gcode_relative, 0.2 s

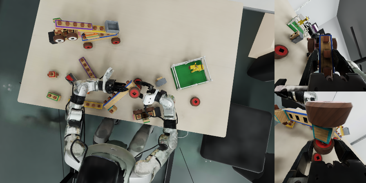R 343 -30 131, 18 96 -20, 88 -6 47, 51. L 328 15 166, 17 -98 10, -47 1 88, 31. Camera 268 -50 935, 7 1 -100, 25 -97 0

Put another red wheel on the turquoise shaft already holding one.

T1 G91 G1 X-1.5 Y-0.1 Z3.1 A0.0 B0.0 C0.0 S11.0
T2 G91 G1 X0.0 Y0.0 Z0.0 A0.0 B0.0 C0.0 S0.0
